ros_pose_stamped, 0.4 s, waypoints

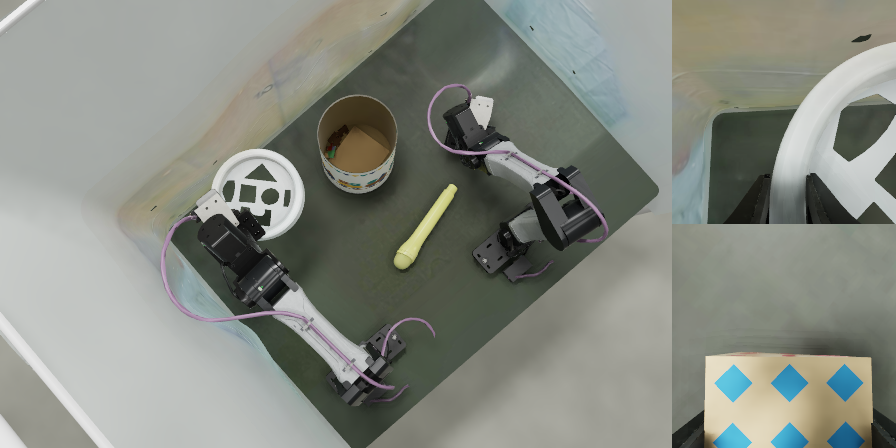R 269 -324 38, 29 -40 -87, -79 -62 2, 54. L 423 258 333, 67 -1 -74, -2 -100 0, 16. Camera 182 172 1480, 8 -7 -99, -64 -77 0
right_pose: {position: {x: 0.2689, y: -0.3242, z: 0.0377}, orientation: {x: 0.871, y: -0.421, z: 0.225, w: 0.119}}
right_gripper: {position: 0.0545}
left_pose: {position: {x: 0.4227, y: 0.2581, z: 0.3325}, orientation: {x: 0.934, y: -0.007, z: 0.357, w: 0.004}}
left_gripper: {position: 0.0163}

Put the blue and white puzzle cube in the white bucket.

right_pose: {position: {x: 0.2704, y: -0.3221, z: 0.0578}, orientation: {x: 0.871, y: -0.421, z: 0.225, w: 0.116}}
right_gripper: {position: 0.0378}
left_pose: {position: {x: 0.4228, y: 0.2581, z: 0.3325}, orientation: {x: 0.934, y: -0.007, z: 0.358, w: 0.004}}
left_gripper: {position: 0.0000}
